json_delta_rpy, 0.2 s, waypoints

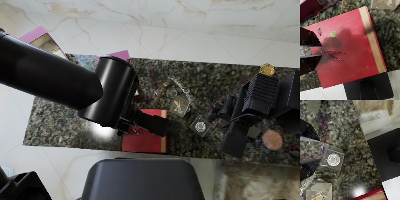R 277 -234 107, 0 0 -100, 34 94 0, 37. L 249 69 61, 0 0 -100, -97 26 0, 18. Camera 143 -13 742, 29 2 -96, 7 -100 0

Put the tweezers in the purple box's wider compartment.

{"right": {"position": {"x": 0.0, "y": 0.1, "z": 0.0}}, "left": {"position": {"x": 0.5, "y": -2.2, "z": -0.2}, "rotation": {"roll": 0.0, "pitch": 0.0, "yaw": -14.6}}}
